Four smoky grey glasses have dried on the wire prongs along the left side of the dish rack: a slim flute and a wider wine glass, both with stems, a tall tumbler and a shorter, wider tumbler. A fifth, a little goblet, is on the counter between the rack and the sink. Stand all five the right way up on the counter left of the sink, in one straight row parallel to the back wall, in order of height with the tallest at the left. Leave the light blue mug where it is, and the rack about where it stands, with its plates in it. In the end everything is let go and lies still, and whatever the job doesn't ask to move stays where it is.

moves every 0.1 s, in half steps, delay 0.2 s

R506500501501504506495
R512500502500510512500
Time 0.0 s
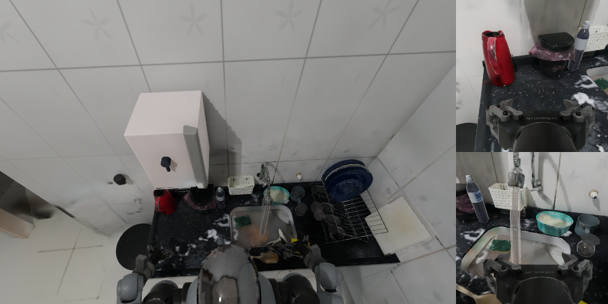C550 R574792345474556578595502530102e574754198 L410794340523557579597495475102e411745192

R528498505500522524486e490498496
R537496508502530535488e485500495
R550506504499536542478
R556504505500544551483
R559498510501546553475e441536515
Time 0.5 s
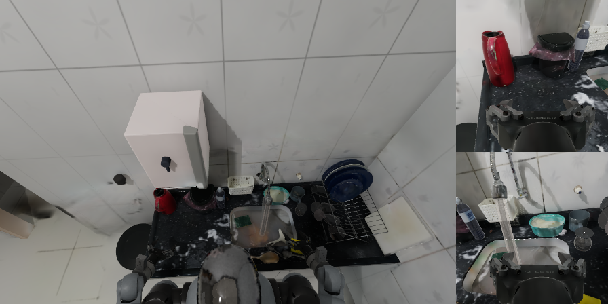C550 R579791347476550583596523514086e570755198 L410794340523557579597495475102e411745192

R559496512501546553482e479508503
R558502508500544551475
R554504505500542551483
R556500507501544553481e476516512
R555500509502544551488e473522518
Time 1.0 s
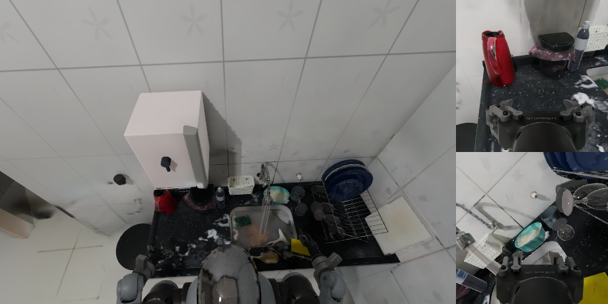C550 R593790349490540591571567478050e559762201 L410794340523557579597495475102e411745192

R553500509502544551491
R553496509502542551500
R555492511504544551500e497518520
R557492511504544551500e519508509
R547500510500540551500
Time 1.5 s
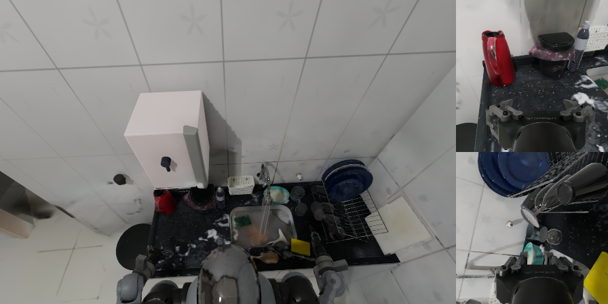C550 R608790351509539592517590460033e551769207 L410794340523557579597495475102e411745192

R549494510502542549500
R550490516504542547500e530520527
R550494518504540547500e553514525
R537504524500526536500
R532508530502520527500
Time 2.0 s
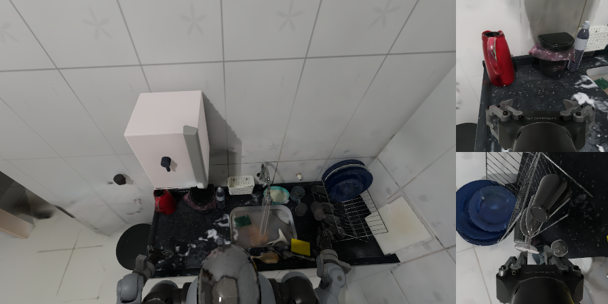C550 R622790353525546585458585467033e555774213 L410794340523557579597495475102e411745192

R524508526502512514500e548502516
R512510524501506506500e556486495
R504512511
R497506504
R500502498
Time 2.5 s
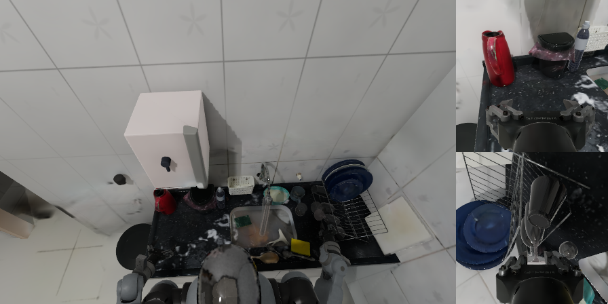C550 R628791359529549582441576475033e566776219 L410794340523557579597495475102e411745192

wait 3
R503504507
R506508513
R510516528e537496508 Le476476496
R514520539e546496516 Le468468497
R512526540 L501504496
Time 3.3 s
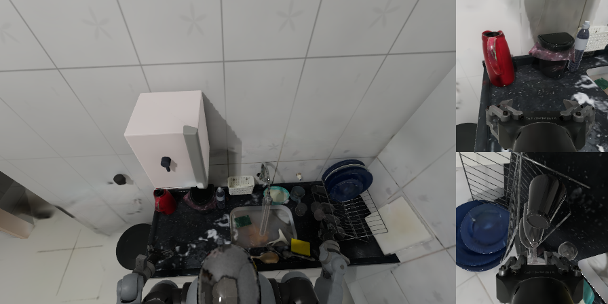C550 R629793361528550582440576475033e568776220 L410794340523557579597495475102e411745192

R511524542500500498500
R507516532
R503510521e520500511 Le470470499
R502504511500500500481e518494503 Le466466498
R499504504498498500481
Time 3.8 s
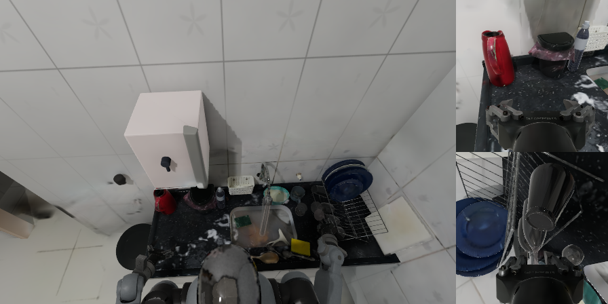C550 R632798370529549582441577475033e575777225 L410794340523557579597495475102e408742191

R500504500498500500474
R500502500500500500483
R494498499502498500493 Le471472501
R490492498502498502493 Le469468501
R481480493504496503493 L508500501500502500500
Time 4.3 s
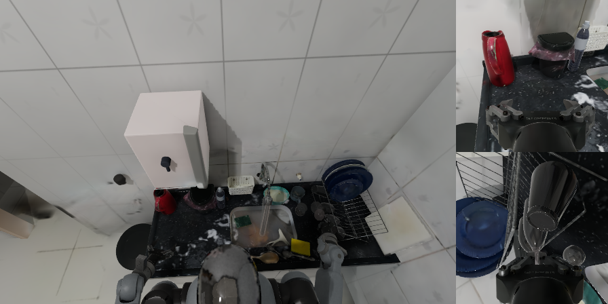C550 R632798371529549582442577474008e578776225 L410794340523557579597495475102e405738191

R471470489506492501493 L515496505500502498500
R466460484508490501493 L533490510501506494500
R461456479508490503493 L546486514503510492500e461484516
R458450475508490503493 L560482518504514488500e452484520
R452448474510488502493 L564484515502514488500
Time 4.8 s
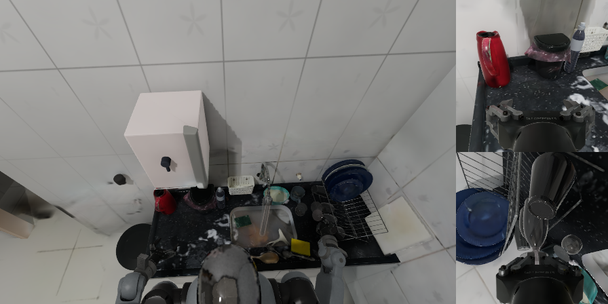C550 R626792368522546586441577474008e575774220 L415793341527556578596493472102e400736192

R443454464511488496493 L568482517504514488494
R437458453512488488493 L572480518504514488494
R424474435514486474493 L570480518504514488493e451500537
R416490419518484463493 L570480518504514488500e447496540
R402510409521482457493e412376392 L568482517502514488495
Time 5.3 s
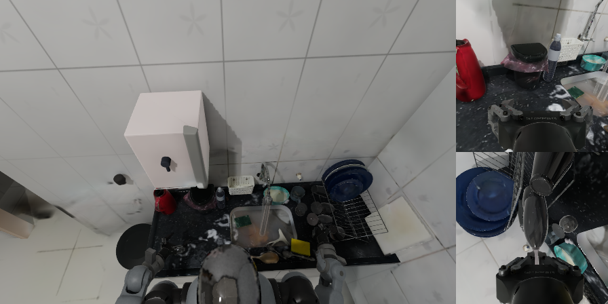C550 R611780359515536592450583476008e564766208 L432789345542550575590485460097e392738199

R396518404522480451493e453358403 L568482517502514488500
R379528409521476447493 L566484517504514488500
R376532417523476447493 L564484517504514488500
R374528441525476449493e510454479 L564484517502514488495e452506559
R377528457523478445493e523486494 L566486517502514488495e451504563
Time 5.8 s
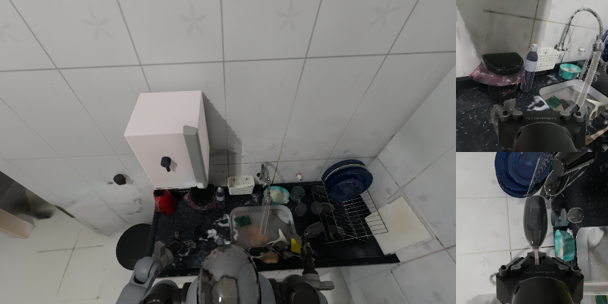C550 R586780338507508599499600492008e548742187 L450784350557543570582478447091e383742209

R371522485525476445493 L564488517502512488495
R372520503525476445493 L562488516502512488500
R376512528529476446493e545562532 L562486516502512488500
R375510542530476444493e562570541 L562488518500512488500e474518569
R372510560530474444493 L562488516500514488500e476518571
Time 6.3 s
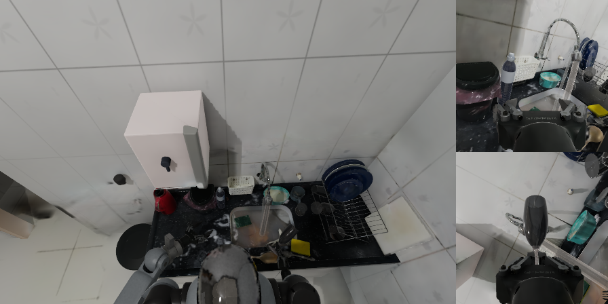C550 R553785332483486598549585520008e551743188 L468779354570534563571471436086e376748224

R379508571529476446493 L560490518502512490500
R387506583529478446493e555592582 L562490516502512490500
R390504589529478448493e569588595 L562490516502512488500
R399502581526478454493 L554492515500510490500
R415500573525482460493 L544496515499510492500e503518553
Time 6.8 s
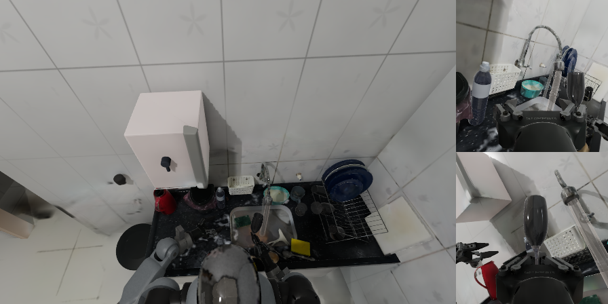C550 R521789348453481586576542550008e563763203 L485774358581524554559467426086e374757241

R444500554517488472493e541542572 L529498511499506494500e493504541
R465496537511492484493e550524555 L515504509498502498500
R480498513506494491493 L504506503
R493496505 L495508503
L494510501
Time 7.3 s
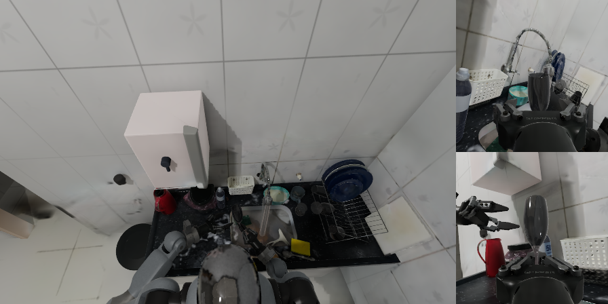C550 R505791362438484577576511564008e572775220 L495771361586518547551465421086e377763251

R500496502 L494508501
R500496502 L494506501
R500496502 L494506501
R500496502 L496508501
L498504500
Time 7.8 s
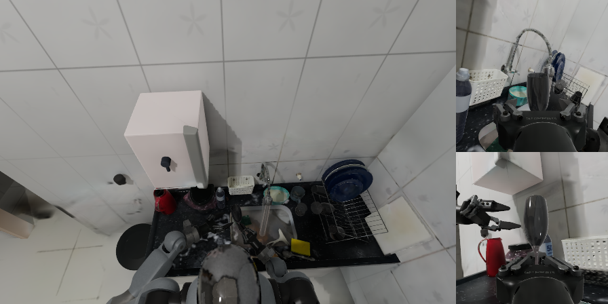C550 R505791362438484577576511564008e573775221 L495771361586519548551464422086e376763252

hold
hold
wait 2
L508502503
L515502507
L534504516
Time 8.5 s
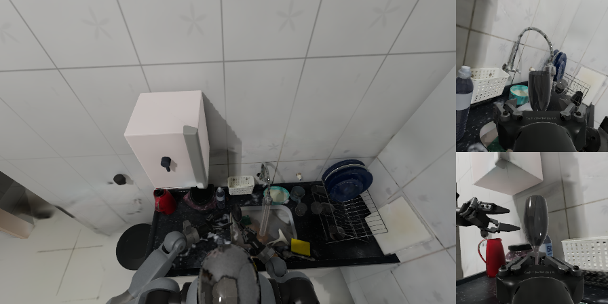C550 R505790362438484577576511564008e573775221 L495772361586519548552464422086e377763252

Re527496509 L547508522
Re533496511 L551510525e525528547
R496500497 L548512526e522522548
L535508522502500500487
L522506512502500500487
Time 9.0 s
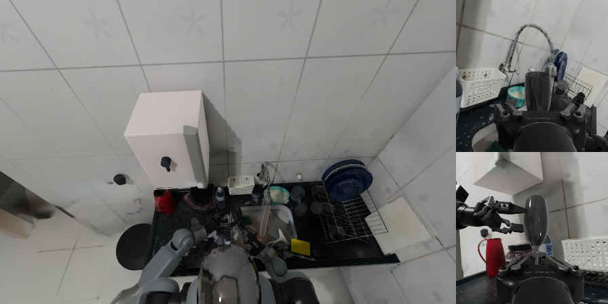C550 R505790362438484576576511564008e576775222 L505774365586519548552464422086e382769259

L509504508500500500460
Re521496508 L505500505500500500460e489492516
Re521496508 L502500502500500500460e485486518
L502500502500500500460
R500500500500500500524 L500502502500500500460
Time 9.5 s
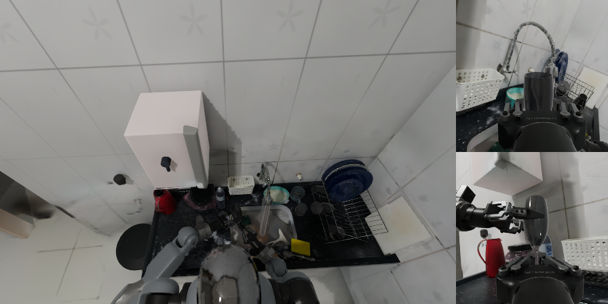C550 R505790363438484577576511564008e578775223 L509775368586519548552464422055e384771264

R500500498500500500524 L500502502500500500460
R506502491500500500519
R513508484498500500505 Le488488512
R531512471498500502500 Le486486514
R545512459497502504500
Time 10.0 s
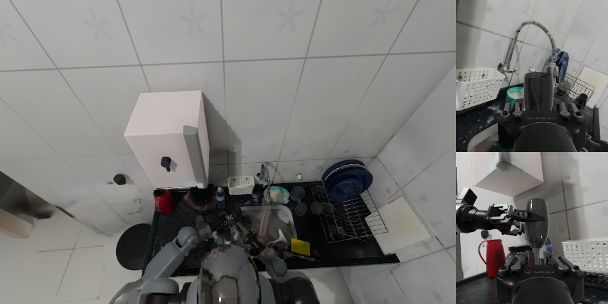C550 R505790361438483576576511564030e580774222 L509775368586519548552464422055e382770264

R569516461491504515500 L486500500500496498490
R587514464486506526500 L469504501500492498490
R608518483480512535500e507470469 L435512499502484498490
R618514495474514546500e495478471 L409512501503476494490
R627512505473516552500 L383522497501470496490
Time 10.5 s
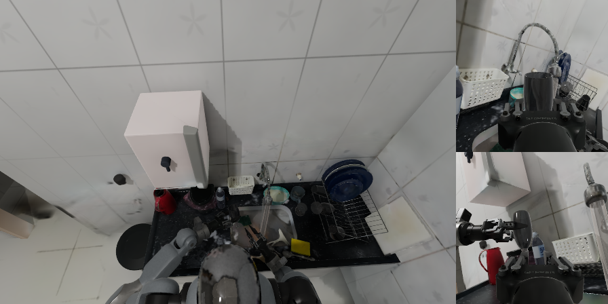C550 R521790354444478580575528560030e585766216 L504776368583517552555464424055e379766261

R627512507473516554500 L367522496503466496490
R624514508473516554500 L363526495502468498490e472432410
R624514508475514555500 L365528494502470500490e485440416
R626514511477516555500e487494484 L363526494504472503490
R625516515477516553500e480496485 L363530494503476505490
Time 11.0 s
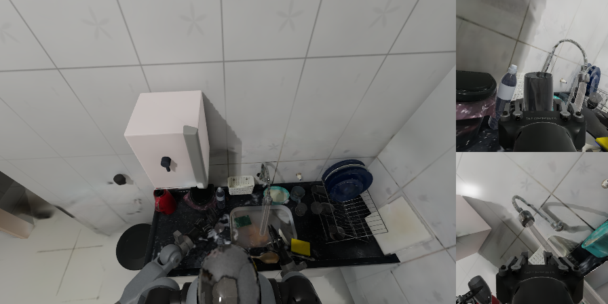C550 R554791356469475592554575539030e585762211 L472781368566513574573464441055e370751240

R625514515478518557500 L361530493505480509490
R627514515478516557500 L359532495504482513490
R621516516479514555500 L361532495506484515490e507470459
R621512518481514556500 L361532495507488517490e512484462
R621510518482514558500e498502502 L359534497507490519490
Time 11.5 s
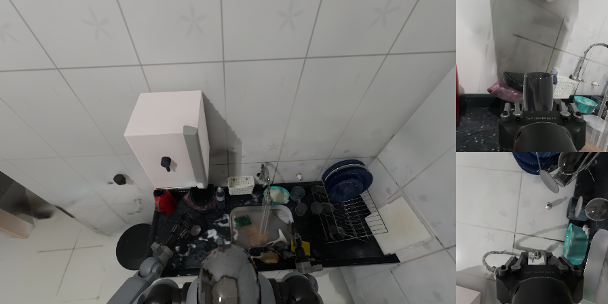C550 R587794360495484599509598516030e583761208 L436788366550513586585473455055e368737226

R621510516483514556500e501504504 L356532498511492522490
R618506520485514554500 L368534498511494520490
R611504527485512552500 L379540498509496520490
R588504533490508539500 L413540502506498515490
R569504536491504527500e500534536 L438536506505498509490e513536508
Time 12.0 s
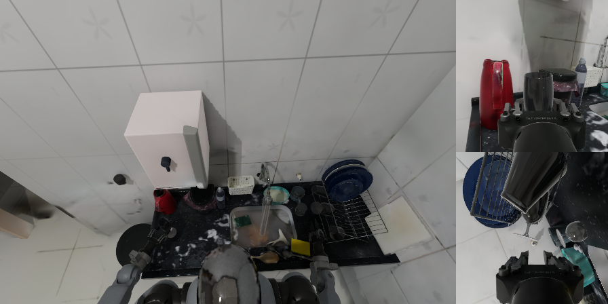C550 R619798365512503599456590503030e585761210 L402797364542514590591493459055e370734220

R539508531493502515500e474546534 L475526506e518540501
R524498524501504504500 L487520506
R506504513 L501504508
R501506504e491510507 L501496506
R500506500e491508503 L503494507
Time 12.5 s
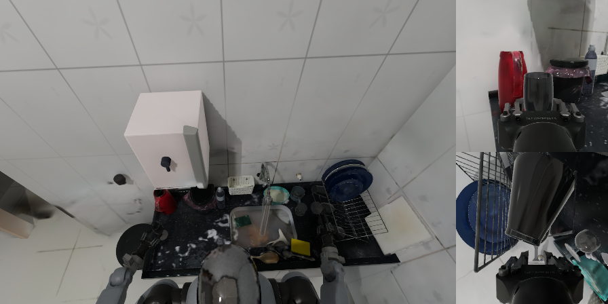C550 R631798372515510598441581501030e585767217 L391805363540515590591499459055e372740221

R502504498 L503494507
L503494507
R500504500 L503494507
L501494506
L499496504
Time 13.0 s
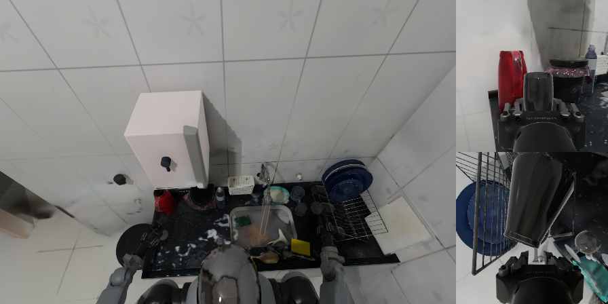C550 R631798372515510598441581501030e584768218 L391805364540515590591499459055e372740221

hold
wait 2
R499500508 L500502502
R500500514 L500504502
R499500530e474536532 L500510500
R499502540e466546545 L500514500e517524495
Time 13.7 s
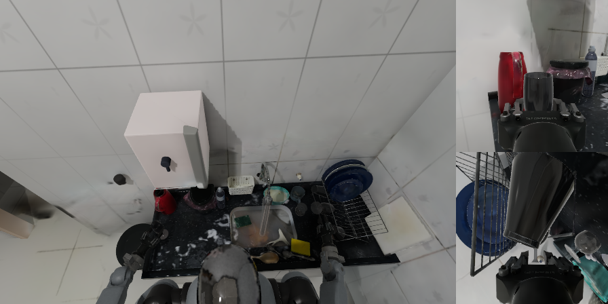C550 R631798373515510598441581501030e584769219 L391804364540514590591499459055e372741222

R503496545 L500516500e521528493
R505498543 L498514500
R501502533e479528539 L498512500
R501502520e470528532 L500510498
R505500509500500502485 L502506498
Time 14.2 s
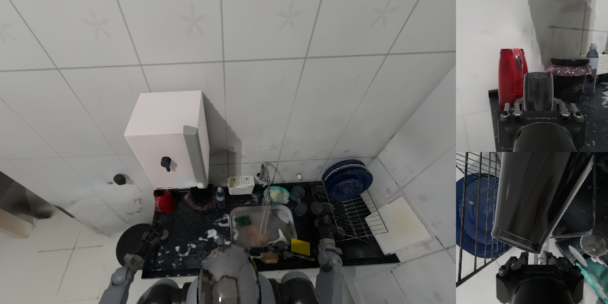C550 R631799383514510598441581500030e581776228 L391807365540514591591499460055e375745222

R504498503500500500485 L502504498e515516492
R502498500500500500474e482510509 L502502498502500500518e515516492
R500500500500500500482e478512511 L498500500502498500518
R498494500502502502492 L495500491500500500515
R496490497502500502493 L495502481498500500505
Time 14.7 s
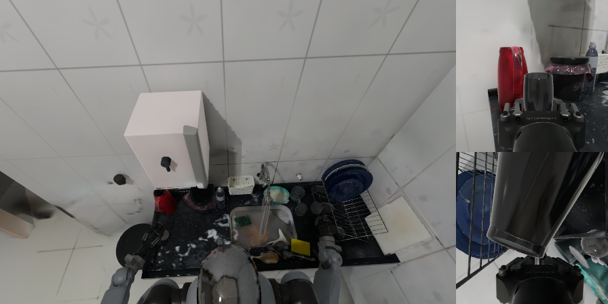C550 R631799385514511598441581499008e577780232 L391808365540513591592500460062e377747221

R487476496500500502493 L486498461
R481466493 L481494446e525492460
R471454491 L493494434498502502500e533490449
R467452489e470502485 L505488432
R457448489e466500482 L538482439498506500505
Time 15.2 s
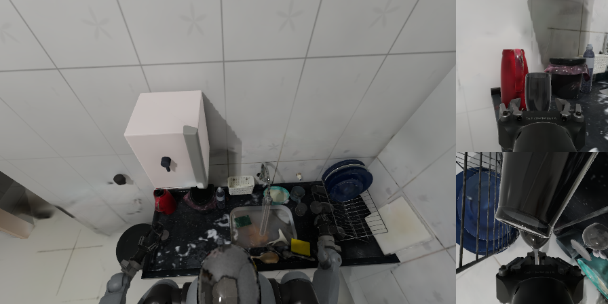C550 R628795384514512598440580499008e574780230 L388807356540514591591499460072e378744215

R453444488502500500493 L565480448496508499505
R442448482502498498493 L588474458494510499508e534476451
R435448479505498495493 L597470463494510499506e536478453
R425460465509496481493 L604466475496510499508
R416466454513494470493e488454427 L605466481494510499505
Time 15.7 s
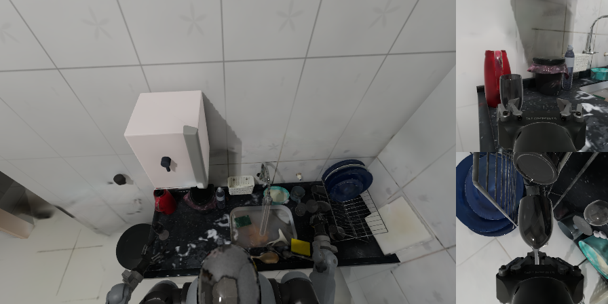C550 R617783380514511598440580499008e568778223 L402802343545518587589497454079e384736204

R403484439515490458493e496438414 L605466489494512499507
R390494431517486446493 L606466495494514499505
R386502430519488446493 L607466506494514499508
R387504435519488446493e498450449 L605466513496514499506
R384506444519488444493e527454462 L604464521496514499507e490526521
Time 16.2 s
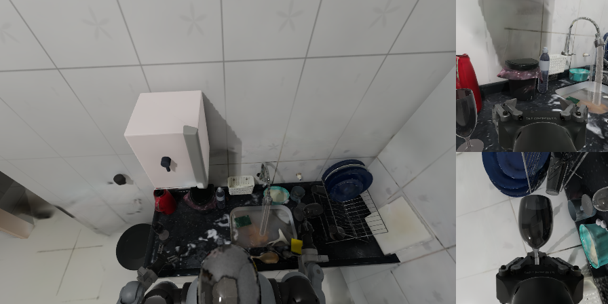C550 R593776367506491599475596510008e562768208 L428795340554523581584494446089e386732200

R376510451520486442493 L603464527496514499505e485536530
R374510463520488442493 L602462533496516499506
R379512474520490442493e526496502 L600464533496516499505
R378514488519490444493e542506515 L598464534496516499500
R371520497520486442493 L598466534496518499500
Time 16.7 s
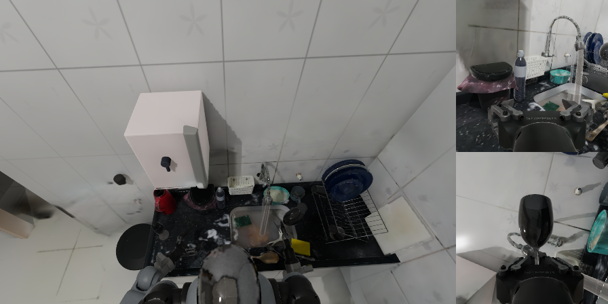C550 R561776354485473595527592530008e563761201 L454788346564528572576490436099e381738209

R376522512522488443493 L595464536498518500500
R382526525522490441493e528540549 L597466536496518499500e498576597
R389530536522490443493e536546563 L598464534496518497500e507580603
R388534542522486443493 L598462534496518497500
R405534545521490449493 L586472531496516499500
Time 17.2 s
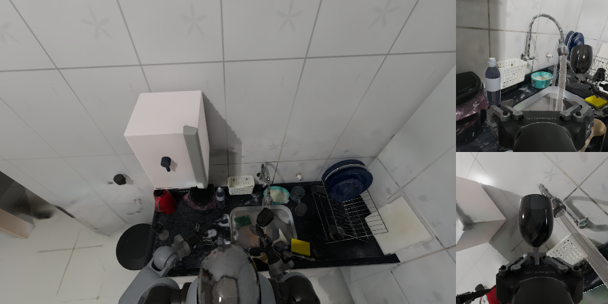C550 R528783355459472587565557550008e571766209 L479780354575531559565485425101e375753232

R421528546517492456493 L576472529498514500500
R447518536511496471493e514526547 L551482521498508500500e503518578
R469506527509498483493e520516538 L532486515500506498500e488496559
R486502514506498491493 L515498507
R498494510 L505498507
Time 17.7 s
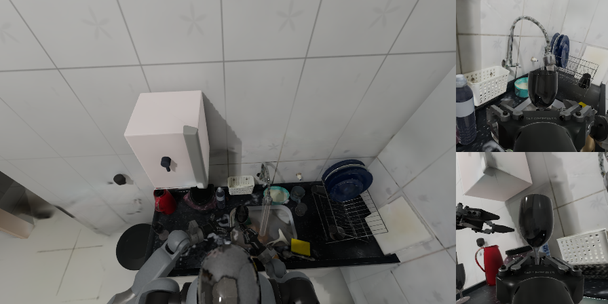C550 R507792363441481579576521562008e574775222 L498774360582532548555482418101e378765255

R505494507
R505494507 L501498504
R503494507
R503494507
R503494507
R503494505
R502496502
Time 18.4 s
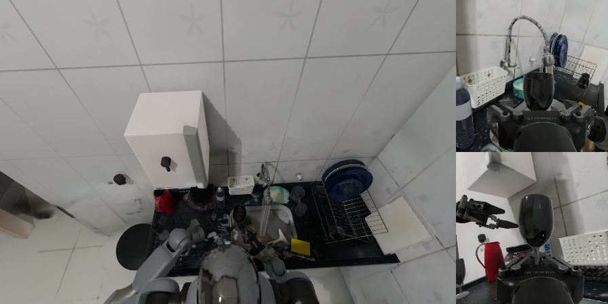C550 R505792364440482578576518563008e575776224 L499774361582532547554482418101e377765258

hold
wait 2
L508502503498500502500
L515504507
L530510515e503504543
L541518523498498502500e507506558
